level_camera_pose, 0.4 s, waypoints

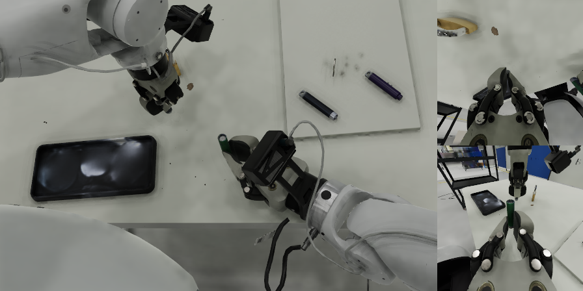R -119 791 407, -81 0 58, 58 0 81, 11. L -222 806 508, -1 100 1, 76 1 -64, 2. Camera 860, -15 87 46, 99 17 0
R470698352419500558558500581011 L444701377499600501576501436002

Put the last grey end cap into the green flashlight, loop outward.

R470698352419500558558500581000 L453682368511598516579501438000
